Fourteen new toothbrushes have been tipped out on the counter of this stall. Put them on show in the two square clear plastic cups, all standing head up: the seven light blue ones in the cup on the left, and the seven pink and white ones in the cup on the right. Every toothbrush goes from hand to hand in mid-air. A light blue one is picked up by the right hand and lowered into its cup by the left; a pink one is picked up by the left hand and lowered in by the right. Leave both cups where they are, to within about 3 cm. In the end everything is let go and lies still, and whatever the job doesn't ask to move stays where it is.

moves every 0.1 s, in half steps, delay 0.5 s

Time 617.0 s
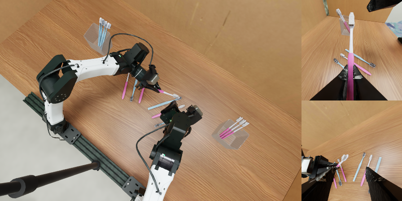C575 R527683291523560577562551441053 L512704312575537445444493418011

R472488562516512514500 L476438521493498493490
R478486561516512514500 L480436521503500490490
R496494563514510512500 L488440518506502487490
R513496571513510510500 L494444515506502487490
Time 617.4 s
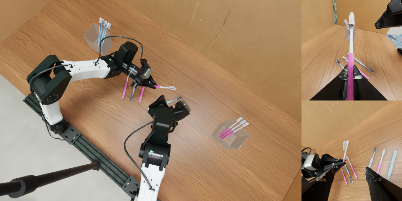C575 R515682296519558579557559443053 L508700316583525450452486413011

R518494562511508507500 L498444514510502487490
R519498556508504503500 L498444514510502487490
R521492558510502499500 L498444516510502485490
R518482544510502497500 L498442516512502484490
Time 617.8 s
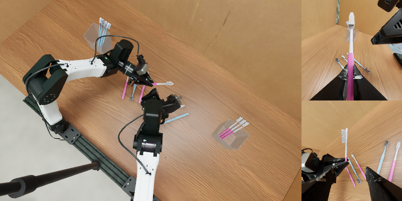C575 R509687305517557581551565444053 L504698317584524451455478413011

R516478530508500497500 L499460510507502489490
R515468522508500497500 L499472506503502492490
R515466522508500497500 L501482504499502494490
R515466520508500497500 L500490502498502496490
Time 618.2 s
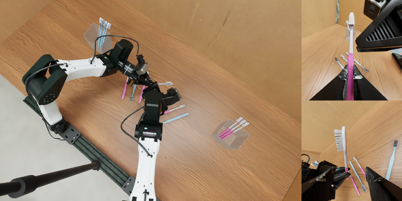C575 R509692314517556581547568444053 L504698317583524450455477414012

R514468518508500497500 L498500498496502499490
R514468518508500497500 L498504498494502501490
R514466516508500497500 L496506499494502501490
R514464516510500497500 L496504501
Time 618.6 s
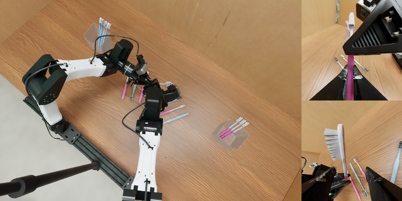C575 R510695318516556581547568444053 L504698317583524450455477414012

R514468512508502497500
R513476508506502497500 L496498501
R511482505504504499500 L496498501
R510486503 L496498501
